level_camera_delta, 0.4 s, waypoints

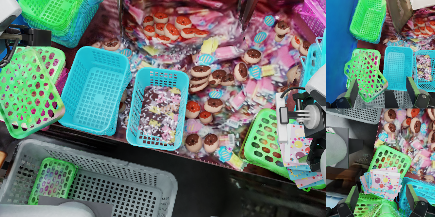R 275 682 148, -13 99 0, -1 0 100, 88. L -261 565 315, 4 88 47, 99 1 -12, 88. Camera 954, 0 96 29, 100 0 0

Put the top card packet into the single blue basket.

R517538494501439497500
